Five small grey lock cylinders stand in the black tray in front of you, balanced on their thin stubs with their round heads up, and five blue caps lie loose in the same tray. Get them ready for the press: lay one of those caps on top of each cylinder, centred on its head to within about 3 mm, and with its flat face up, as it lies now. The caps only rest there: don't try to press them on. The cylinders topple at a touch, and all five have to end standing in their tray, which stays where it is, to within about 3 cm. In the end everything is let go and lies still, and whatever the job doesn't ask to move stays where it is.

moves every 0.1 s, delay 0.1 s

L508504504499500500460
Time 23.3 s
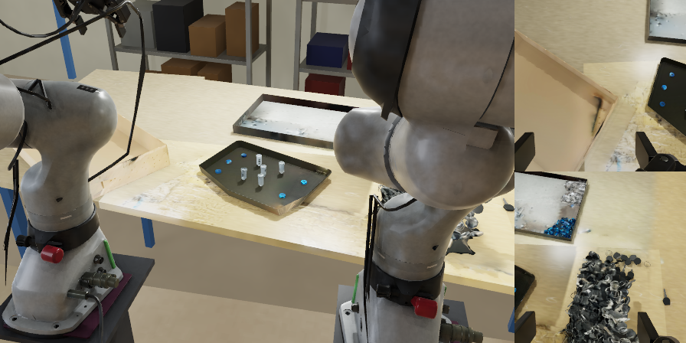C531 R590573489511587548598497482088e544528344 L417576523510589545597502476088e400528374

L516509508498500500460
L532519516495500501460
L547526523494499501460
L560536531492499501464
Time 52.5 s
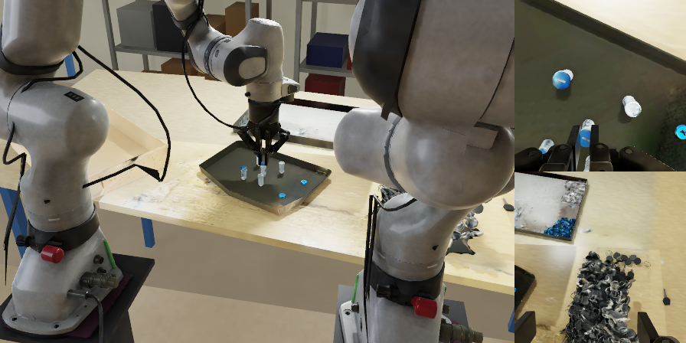C531 R590573489511587548598497482088e544528344 L503660530500600500598500480012e438515473

hold
L500501500
L500502500
L500502500
L500502500
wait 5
L501501501500500499517
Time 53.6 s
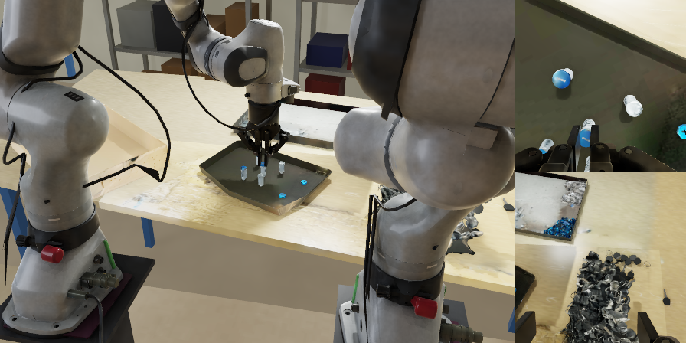C531 R590573489511587548598497482088e544528344 L503661530499600500598501480012e438516473

L501501501500500499517
L501501500500500499517
L501500500500500499508
L501493501
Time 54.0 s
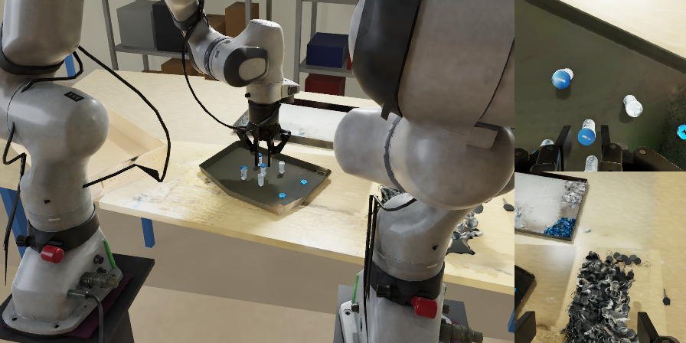C531 R590573489511587548598497482088e544528344 L503661530499600500598501480029e438516473

L501485501
L506481488
L510479474
L520481449
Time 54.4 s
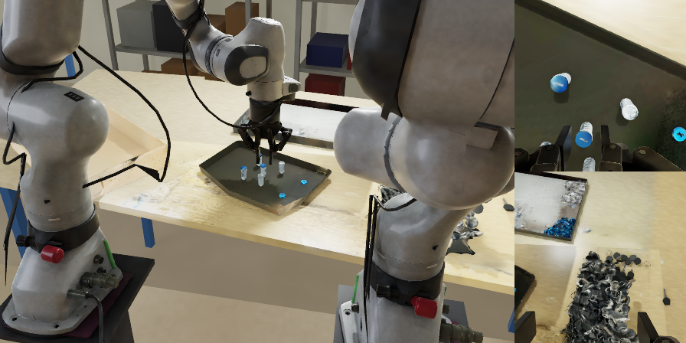C531 R590573489511587548598497482088e544528344 L504660530500600501598500479029e438515472

L527485428
L524497426
L517507433
L506517458
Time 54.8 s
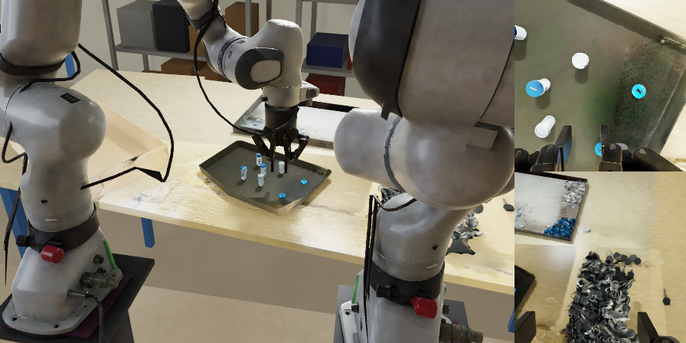C531 R590573489511587548598497482088e544528344 L514658514499600500598501479029e440514468

L498524480
L495525495
L495525501
L497520501
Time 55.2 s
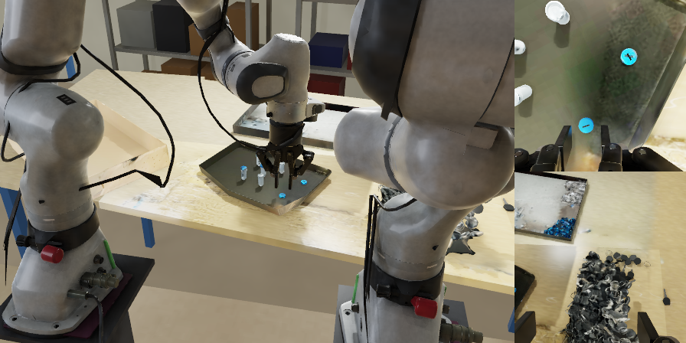C531 R590573489511587548598497482088e544528344 L515664506499600499598501479029e443515467

L500515499
L502509499
L502506499
L502503500
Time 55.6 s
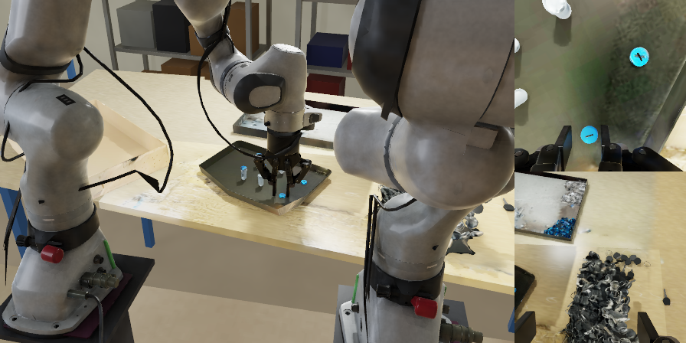C531 R590573489511587548598497482088e544528344 L514669506499600499598501480029e445517470

L502502501
L502502501
L502501501
L502501501
L502500501
L502500501
L502500501
L502500501
L502500501
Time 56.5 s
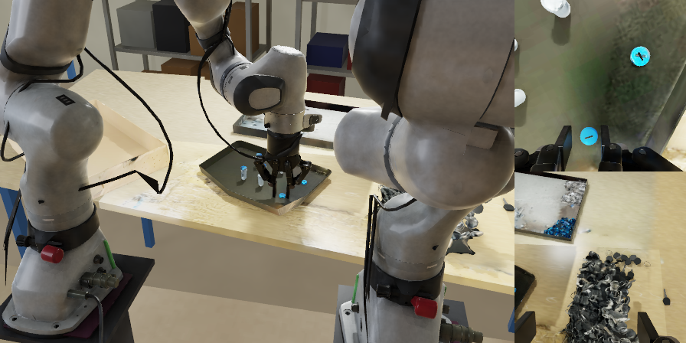C531 R590573489511587548598497482088e544528344 L514669506499600499598501480029e446517470

hold
hold
hold
L499501498
